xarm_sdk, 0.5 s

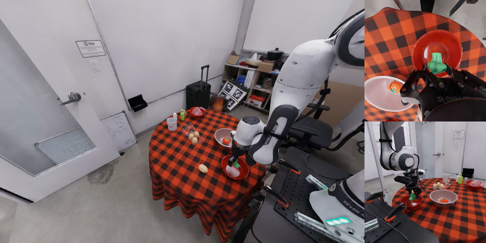R 391 15 70, 0 0 -100, 0 100 0, 56. Camera 290 520 748, 58 -52 -63, -68 -73 -3
arm.set_servo_cartesian([391.3, 15.1, 70.2, -180.0, 0.0, 179.9])
arm.set_gripper_position(566)

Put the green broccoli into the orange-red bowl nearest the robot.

arm.set_servo_cartesian([399.0, 16.4, 33.8, -179.9, -0.1, 179.5])
arm.set_gripper_position(675)
